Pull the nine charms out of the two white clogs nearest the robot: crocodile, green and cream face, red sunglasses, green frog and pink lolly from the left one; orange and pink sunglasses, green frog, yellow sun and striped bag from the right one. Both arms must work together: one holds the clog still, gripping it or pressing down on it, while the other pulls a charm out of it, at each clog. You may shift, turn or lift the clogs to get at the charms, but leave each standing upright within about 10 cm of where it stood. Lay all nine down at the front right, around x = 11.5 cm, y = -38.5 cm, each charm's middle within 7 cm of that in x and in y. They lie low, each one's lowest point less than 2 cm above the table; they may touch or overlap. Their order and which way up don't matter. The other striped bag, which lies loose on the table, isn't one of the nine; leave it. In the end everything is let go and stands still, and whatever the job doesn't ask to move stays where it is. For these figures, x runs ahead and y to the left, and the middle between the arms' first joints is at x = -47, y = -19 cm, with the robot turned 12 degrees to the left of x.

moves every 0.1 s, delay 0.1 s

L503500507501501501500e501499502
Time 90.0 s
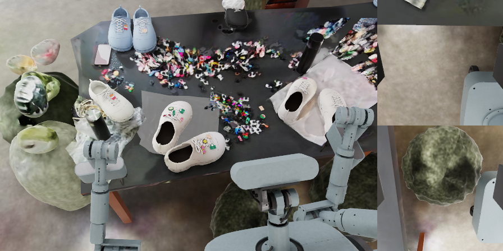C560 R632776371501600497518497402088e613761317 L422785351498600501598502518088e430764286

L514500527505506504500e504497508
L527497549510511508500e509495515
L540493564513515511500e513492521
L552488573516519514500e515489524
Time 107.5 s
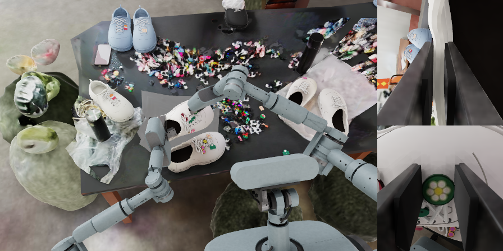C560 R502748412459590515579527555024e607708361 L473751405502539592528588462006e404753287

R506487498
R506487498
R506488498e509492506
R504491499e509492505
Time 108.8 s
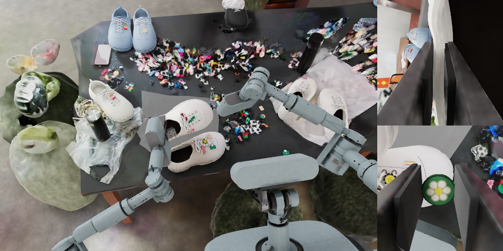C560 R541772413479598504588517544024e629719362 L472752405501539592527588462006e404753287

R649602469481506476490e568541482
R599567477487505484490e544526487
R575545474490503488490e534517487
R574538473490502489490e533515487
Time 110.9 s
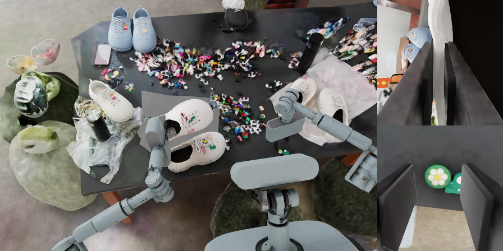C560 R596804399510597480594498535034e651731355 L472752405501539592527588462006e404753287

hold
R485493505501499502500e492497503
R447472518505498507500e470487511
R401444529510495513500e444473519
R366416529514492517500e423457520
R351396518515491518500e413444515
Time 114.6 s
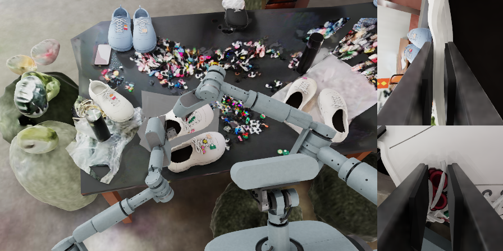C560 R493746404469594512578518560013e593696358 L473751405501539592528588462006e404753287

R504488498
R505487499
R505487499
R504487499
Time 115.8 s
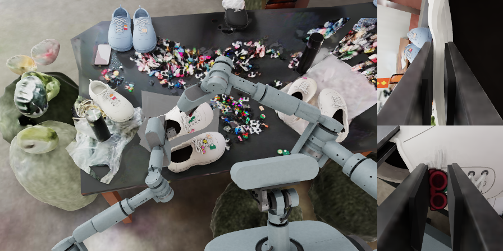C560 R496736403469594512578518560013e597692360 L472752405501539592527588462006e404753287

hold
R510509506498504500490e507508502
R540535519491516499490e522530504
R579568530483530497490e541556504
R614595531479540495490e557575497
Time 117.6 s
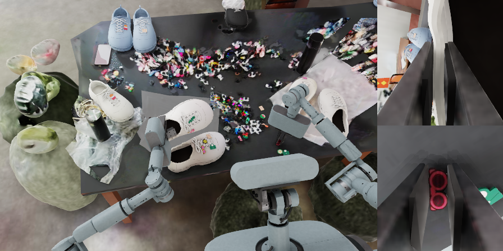C560 R597807408495598483584495446013e643744346 L472751405501539592527588462006e404753287

R500500500500500500510
R500494500500500500511
R500488500500500500507
R500492501
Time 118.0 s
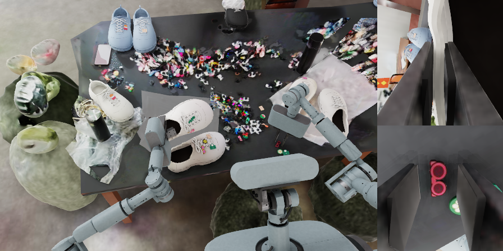C560 R597805408495598483584495447030e643744346 L472751405501539592527588462006e404753287

R500498501
hold
hold
R489498501502500500500e495501500
R460489504508501502500e481504497
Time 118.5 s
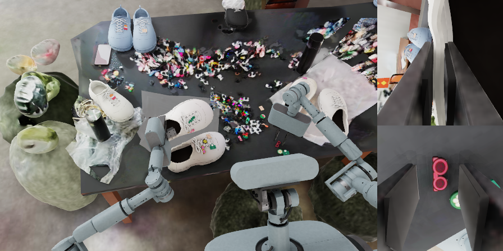C560 R596804409495598483584495446031e641744346 L472751405501539592527588462006e404753287

R424476506514502506500e465507493
R394458503519503511500e452507490
R375439494521505516500e445506486
R371420485521506522500e442503483
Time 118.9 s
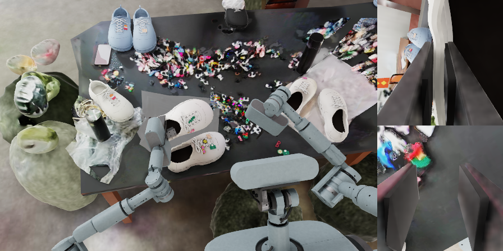C560 R560789411483598508580519443031e626746343 L472751405501539592527588462006e404753287

R381407477518506526500e444501480
R402406471513506526500e450498481
R429419473509505522500e462496484
R460449481505503514500e477497490
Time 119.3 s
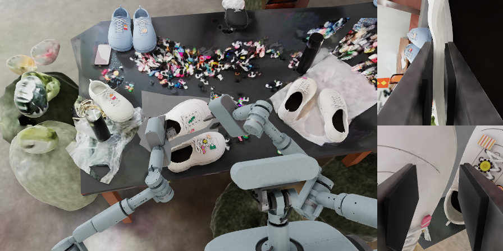C560 R513751402452581534559559445031e605746336 L472751405501539592527588462006e404753287

R486481492502501505500e492500495
R498497499
hold
hold
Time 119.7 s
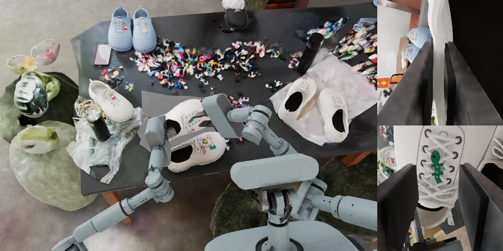C560 R507742398446575538553565446031e600745334 L472751405501539592527588462006e404753287

hold
R496505502
R493509504500499501500
R493510505e516495515
R493510505e520492520
R495510507
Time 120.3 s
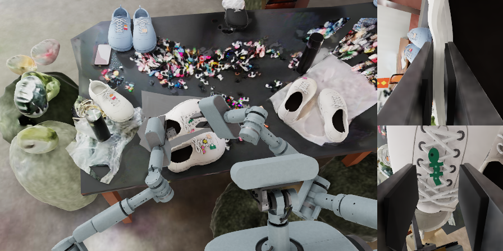C560 R504746400445575537552566446031e603745336 L472751405501539592527588462006e404753287

R495509506499500500500
R495507504e514491516
R497503502e519488520
R500504504
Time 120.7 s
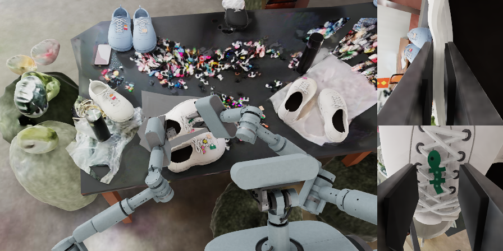C560 R501749402444575536552565445031e607742341 L472751405501539592527588462006e404753287

R497506504
R496506503e508493510
R496505502e510491512
R500502503
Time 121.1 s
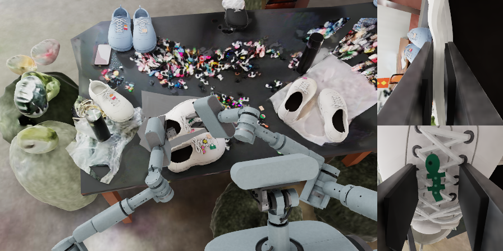C560 R499751403444575536552565445031e611740345 L472752405501539592527588462006e404753287

R500501501500500500469
R500500500500500500469
R500499500500500500486
R500500500500500500489
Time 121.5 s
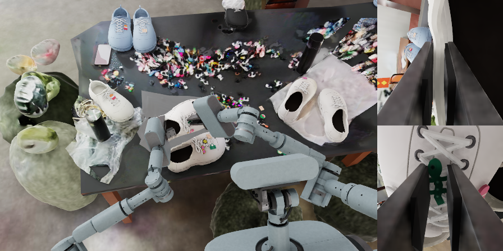C560 R499751403444575536552566446012e612739346 L472752405501539592527589462006e404753287

R500500500500500500489
R500500500500500500489
R502497499
R504495497
R506493496e508495507
R507490496e510494508
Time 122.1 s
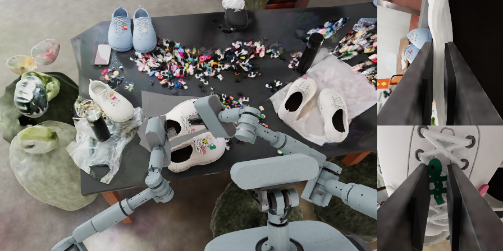C560 R501750402444575536552565445012e613738347 L473751405501539592528588462006e404753287

R507490496
R503494498
hold
hold
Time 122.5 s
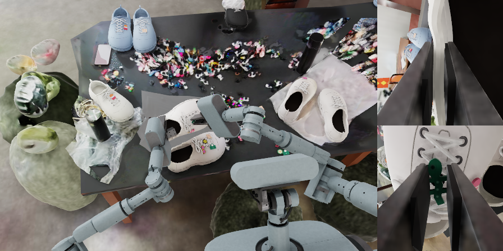C560 R503747401445575536552565445012e615737348 L472751405501539592528588462006e404753287

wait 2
R504501504499502501490e500503498
R517505515496510502490e500511491
R535512529492519504490e498520483
R553524537487526506490e499528474
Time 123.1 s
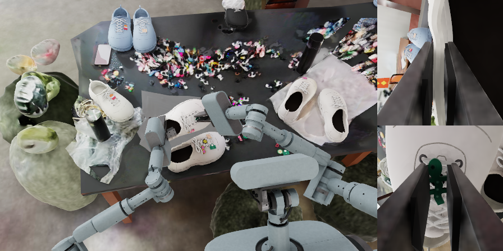C560 R509749406447575539545564437012e615740345 L472751405501539592527588462006e404753287

R571541537483532506490e498532467
R588558529480537504490e497534461
R600573514478539502490e497533457
R603581496477539500490e497530455
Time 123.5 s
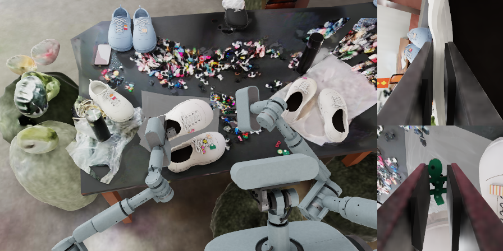C560 R543769421464583542500545411012e614753331 L472751405501539592527588462006e404753287

R598582479478536498490e496525457
R585573467481530497490e497520461
R565556465484523497490e497514470
R537533476490514498490e498507482
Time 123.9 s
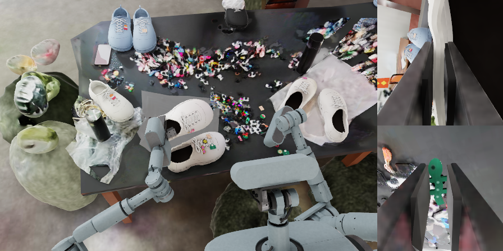C560 R583801411485595527455518413012e613763315 L472751405501539592527588462006e404753287

R513512491497505500490e499503493
R502502498
hold
hold
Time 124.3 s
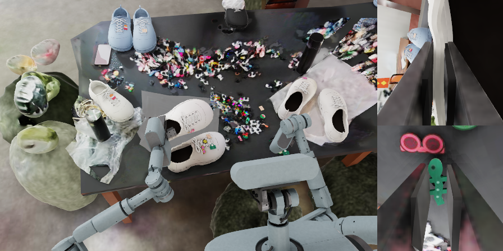C560 R589806407488597523447514416012e612765311 L472751405501539592527588462006e404753287

hold
R500500500500500500514
R500500500500500500510
R500494500500500500511e519502509
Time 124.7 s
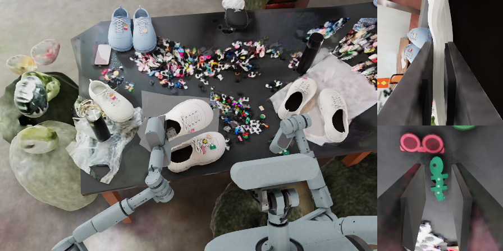C560 R589806407488597523447514416021e613765311 L472751405501539592527588462006e404753287

R500488500500500500507e525501513
R503493501
R501498501
hold
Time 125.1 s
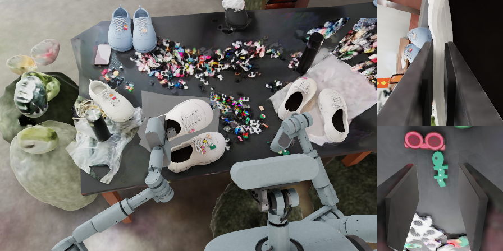C560 R589803407488597523448514416030e618765313 L472751405501539592527588462006e404753287

hold
R498500502501499499500e500500500
R491501506505496499500e499502495
R481502510510492498500e497505488
R470501511514488497500e495507482
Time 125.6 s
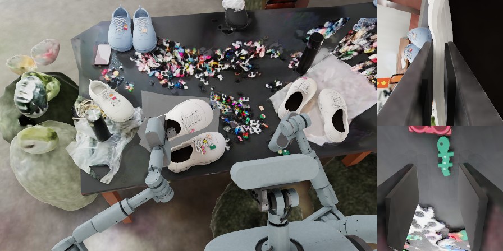C560 R585803410488594531453522415030e618766311 L472751405501539592527588462006e404753287

R458497511518484496500e494508477
R448491509522481496500e494509473
R437483504524479497500e493509470
R429475496525477497500e492508468
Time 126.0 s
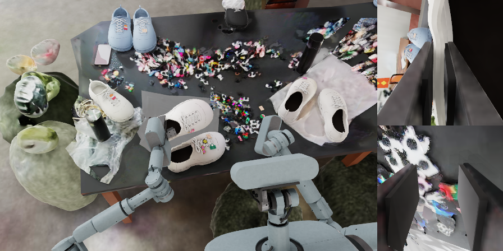C560 R563798415480580556480553418030e615770300 L472751405501539592527588462006e404753287

R423466487527476498500e491507467
R420458478527477499500e492506466
R422453470526479500500e491504469
R428450464524481501500e492502471
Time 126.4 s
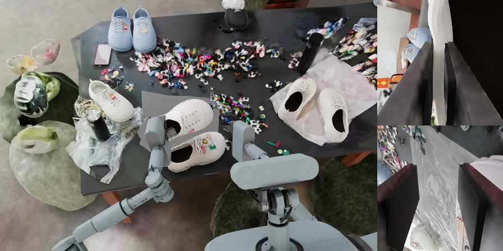C560 R532782409461556573504580441030e612772288 L472751405501539592527588462006e404753287

R438452461521483502500e493501474
R451456464518487502500e494500478
R465467471513491502500e495500484
R480481482508494501500e498500491
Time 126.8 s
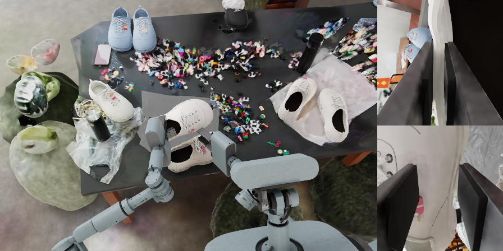C560 R507762394442531575512595470030e609773278 L472751405501539592527588462006e404753287

R494494493503498500500e499500496
hold
hold
hold
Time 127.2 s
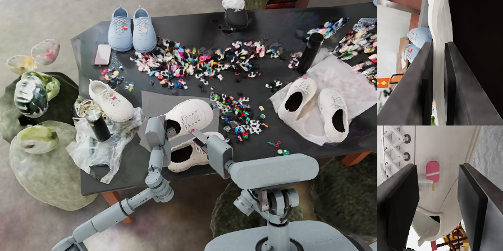C560 R504758391439527575512596475030e609773277 L472751405501539592527588462006e404753287

hold
R496500505501500501500
R494500509
R495501509501500501500e510502522
R495499508502500501500e515503526
R496501507
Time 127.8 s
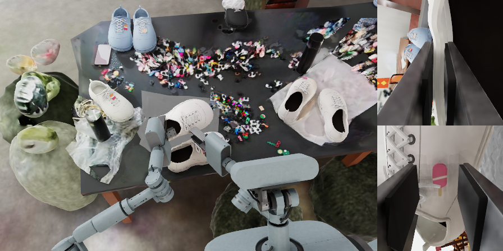C560 R502758394439524575510597477030e610773281 L472751405501539592527588462006e404753287

R496503506
R496502506e509499523
R496501505e513499528
R498500503
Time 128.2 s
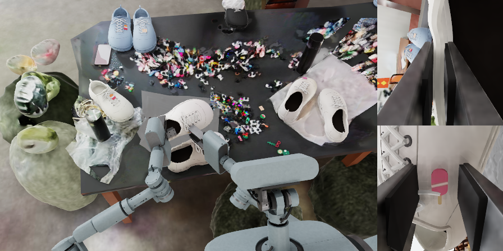C560 R500759396438524575510597477030e613773288 L472751405501539592527588462006e404753287

R499500501500500500470
R500500501500500500470e502500505
R500500500500500500487e503500505
R500500500500500500490
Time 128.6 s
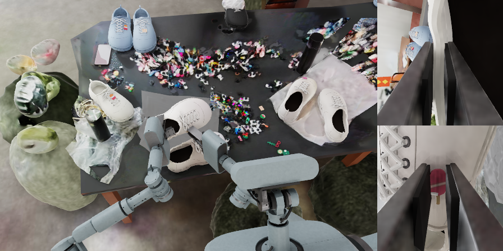C560 R499759397438524575510597478011e614773292 L471751406500538592527589463006e403753287

R500500500500500500490
R500500500500500500490
R502500499
R503499497
R503499496
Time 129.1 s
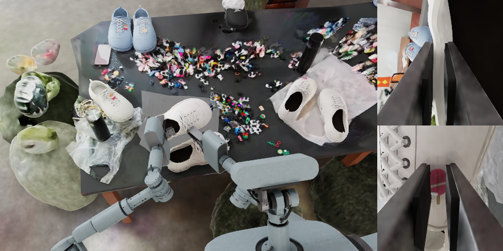C560 R500759397438524575510597478011e615773292 L471751405500539592528589463006e403753287

R502499497e510500511
R503496495e512500513
R505492493
R506492492
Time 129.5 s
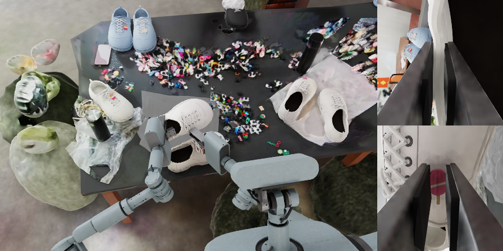C560 R502757395439524575510597478011e619773294 L472752405501539592527589462006e404753287

R503496495
hold
hold
hold
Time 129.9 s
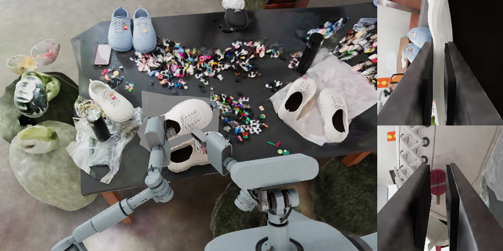C560 R503755394439523576510597478011e619773294 L472752405501539592527589462006e404753287

R506503505498502500490e499500500
R522511521493508501490e498499502
R542520538487515502490e496498504
R561529548481521504490e494497506
R577537549476525506490e493496508
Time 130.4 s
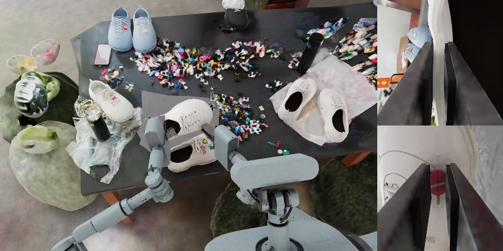C560 R517764405452535580504592462011e618773295 L472752405501539592527588462006e404753287

R587543541473529507490e492495508
R590547527471531509490e490494508
R588548510469531511490e490494508
R580547493469530511490e490494508
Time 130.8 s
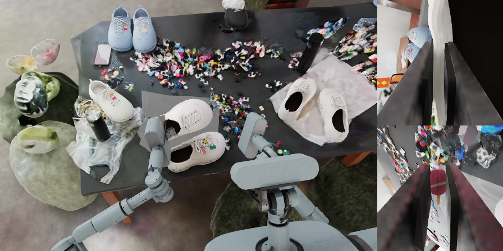C560 R555784419482566573469567432011e615771298 L472752405501539592527588462006e404753287

R567541480471528511490e489494507
R553535470472526512490e489494506
R539527466475522511490e490494505
R526518468480517509490e492495504
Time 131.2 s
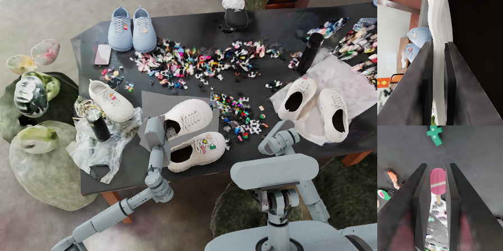C560 R583802408493591541432526432011e610768301 L472752405501539592527588462006e404753287

R516511474485513507490e494496503
R508506485491507504490e496498502
R503502496497502501490e499499501
hold
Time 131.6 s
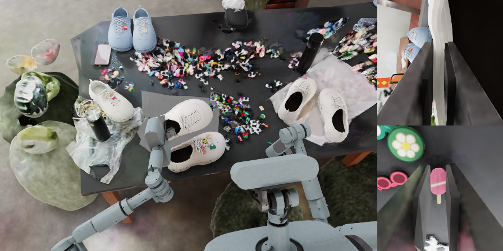C560 R589807399490597524420507440011e608767302 L472752405501539592527588462006e404753287

hold
hold
hold
R500499500500500500514
R500499500500500500509
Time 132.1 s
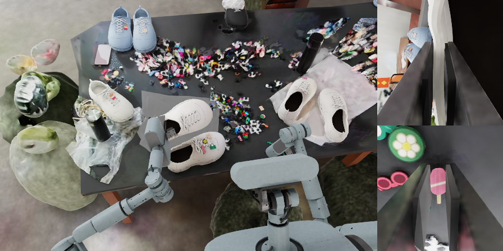C560 R589806399490597524420507440014e609767303 L472752405501539592527588462006e404753287

R499494500500500500523e519504507
R500488500500500500520e525504512
R502492502501500500506
R501498501
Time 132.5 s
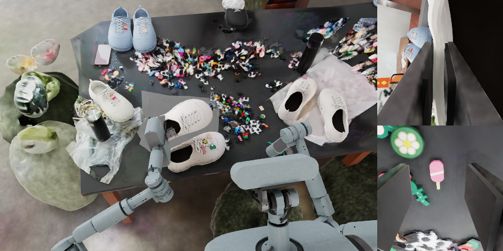C560 R589804399490597524420507441041e613768305 L472752405501539592527588462006e404753287

hold
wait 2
L495504505498497498495e504501502
L484517517495489493495e515504508
L472533529490480487495e529507514
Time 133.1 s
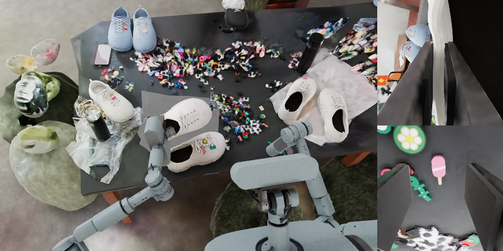C560 R589803399490596524420507441041e614768305 L469755408496543590535585461006e408754289

L467546531486474482495e540509518
L469556526484471479495e546507520
L478562514482470478495e549504520
L490560502482473479495e546502518
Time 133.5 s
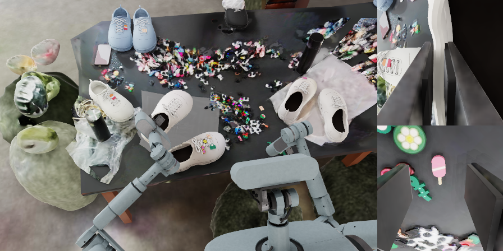C560 R589803399490596524420507441041e614768305 L454779419476567570573560468006e424756296

L501549495485479483495e537500514
L504530494490488490495e524499509
L503510498496496497495e509499504
hold
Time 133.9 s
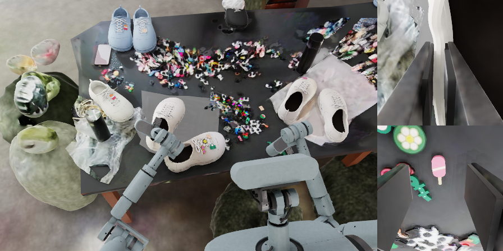C560 R589803399490596524420507441041e614768305 L455793416476581553588542477006e435756300

hold
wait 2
L500506502
L500511503
L500508502e514506494
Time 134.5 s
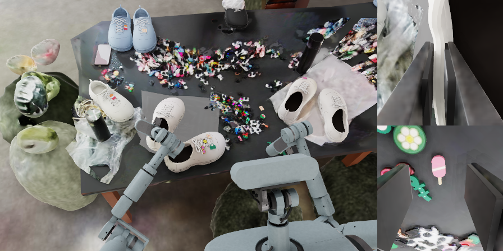C560 R589803399490596524420507441041e614768305 L455795417476581553588542477006e436756301

L500505501e517508493
L502507499
L501506499
L500504500
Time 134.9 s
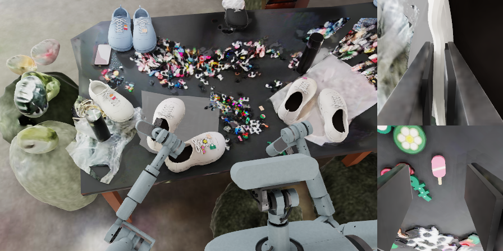C560 R589803399490596524420507441041e614768305 L456797418476581554588541478006e440758299

L500502500500500500514e508504496
L500501499500500500513e508503496
L501502498
hold
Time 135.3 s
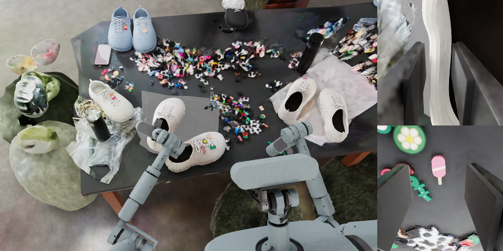C560 R589803399490596524420507441041e614768305 L456798418476581554588541478019e442759298

hold
hold
L501496497500500500509
L502492495500500500509
L503490494500500500512
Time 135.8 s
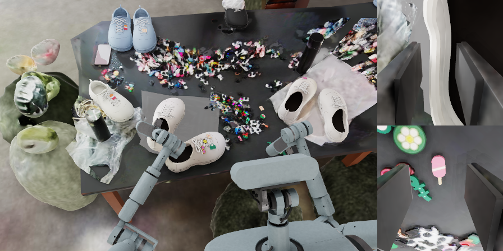C560 R589803399490596524420507441041e614768305 L456796417476581554588541478028e443759298

L504489493500500500510
L504489493e510504495
L504488495500501500524e512503496
L505488496500500499524
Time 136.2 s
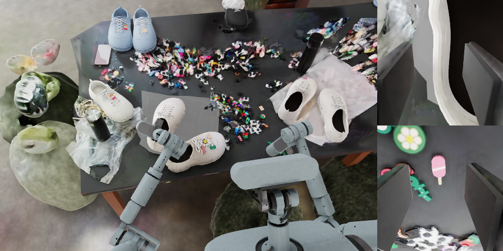C560 R589803399490596524420507441041e614768305 L457792414476581554588542477046e444760297

L504487497500500500508
L503487498
L503487498
L503491499
